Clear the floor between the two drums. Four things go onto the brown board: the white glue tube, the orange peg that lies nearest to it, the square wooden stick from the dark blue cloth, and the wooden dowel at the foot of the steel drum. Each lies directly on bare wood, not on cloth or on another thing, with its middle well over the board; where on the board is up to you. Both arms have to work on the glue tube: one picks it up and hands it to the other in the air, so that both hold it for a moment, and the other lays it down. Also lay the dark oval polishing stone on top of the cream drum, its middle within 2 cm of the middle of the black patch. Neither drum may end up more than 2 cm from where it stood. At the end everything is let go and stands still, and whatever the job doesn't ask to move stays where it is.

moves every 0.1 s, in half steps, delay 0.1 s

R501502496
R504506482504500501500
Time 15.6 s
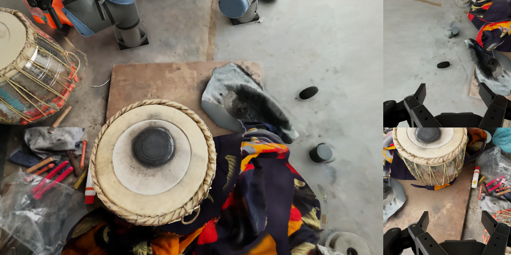C570 R440585341512588454404498471087 L606584390515588455404501471088

R507514463511498503500
R509522440519498503500
R508536421523498502500
R502550400527500499500
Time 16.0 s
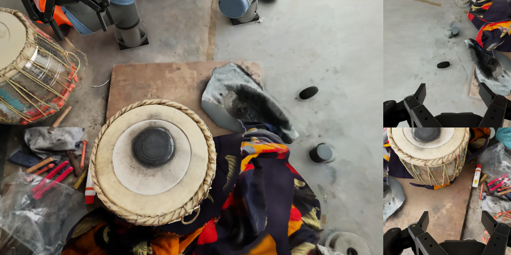C570 R441588333511592462405499470087 L606584390515588455404501471088

R492568384530498496500
R477586367533500493500
R460606359532500489500
R441626356533502485500
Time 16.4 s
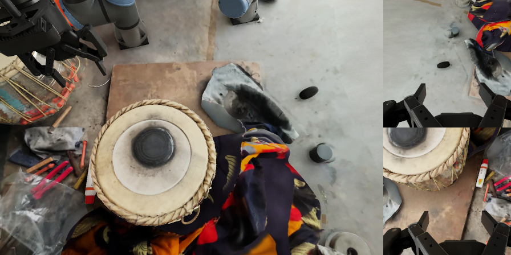C570 R439601312514597480405508470087 L606584390515588455404501471088

R423642359530502482500
R407656368529504478500
R394664383524506475500
R389666401520508474500
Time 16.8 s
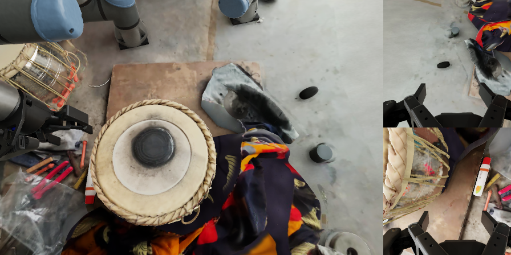C570 R425628286526597498406525475087 L606584390515588455404501471088

R390660422516508475500
R397648441513508478500
R410626458509506481500
R431598473506506484500
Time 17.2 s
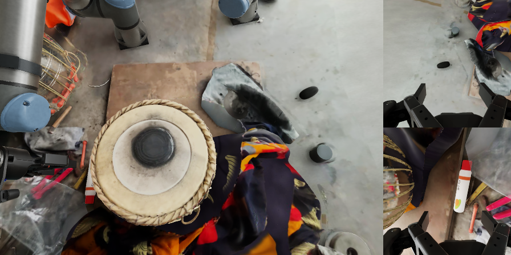C570 R405656273541591506411541483087 L606584390515588455404501471088

R459560484503504489500
R482528494
R495508497
hold
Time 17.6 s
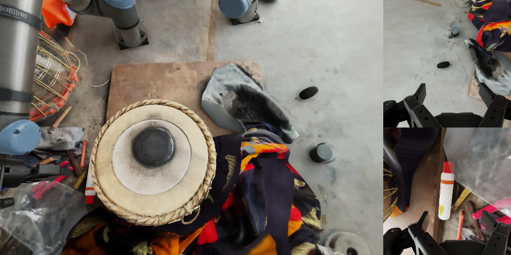C570 R398666270547588507413547486087 L606584390515588455404501471088

hold
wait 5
R508508498500502500460
R515516496502504499460
R523522494501508498461
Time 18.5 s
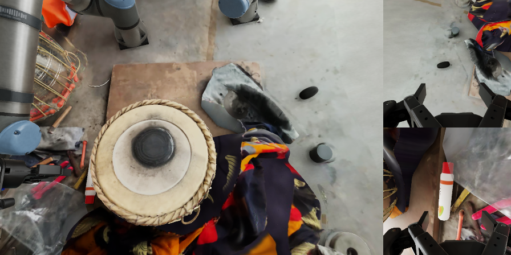C570 R398667270547588507413547487079 L606584390515588455404501471088

R526522495501508498477
R526522495499508498492
R526522495499506498500
R523522494499508498500
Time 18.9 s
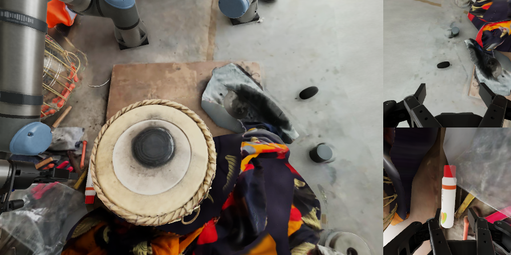C570 R402671268548588505413548491048 L606584390515588455404501471088

R523522494501508498500
R524524496501508498500
R524524496501506498500
R522524496
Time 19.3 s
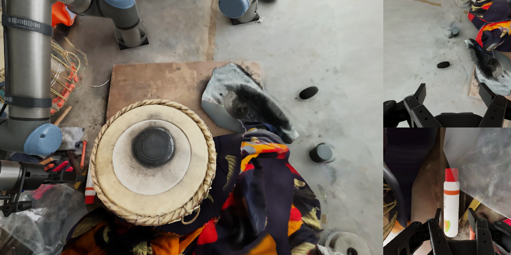C570 R406675267550587503413550495048 L606584390515588455404501471088

R521526494
R519528495
R517528493
R512518497
